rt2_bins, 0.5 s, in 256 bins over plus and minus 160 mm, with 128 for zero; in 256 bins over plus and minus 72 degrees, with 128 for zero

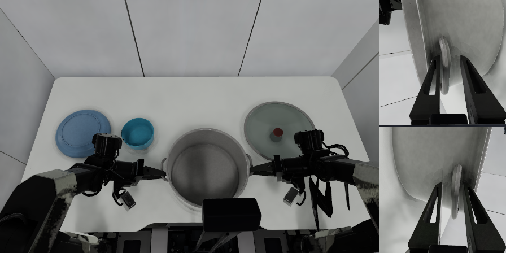R 210 -147 91, 2 94 -34, 2 34 94, 24. L 201 127 88, 0 -94 -35, -3 35 -94, 24. Camera 6 53 764, 47 -2 -88, -1 -100 1

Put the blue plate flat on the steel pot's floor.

0 144 108 139 124 139 101 179 133 174 135 131 131 162 182
